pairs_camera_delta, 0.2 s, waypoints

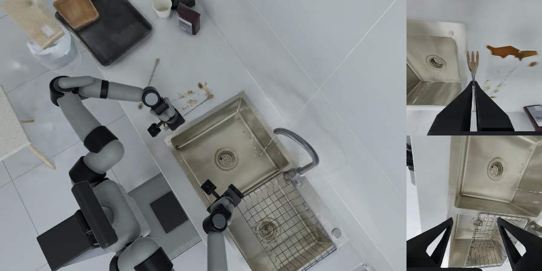R 85 255 1278, 3 7 100, 70 -72 2, 89. L -114 -64 1398, 17 13 98, -60 -77 20, 4. Camera 1567, 0 -26 -97

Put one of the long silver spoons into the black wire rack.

R: position x=+3 y=-43 z=-3 rotation rx=+8.9 ry=+0.1 rz=-11.4 grip=-6 | L: position x=+22 y=+45 z=-46 rotation rx=+0.0 ry=+3.6 rz=+13.1 grip=-4
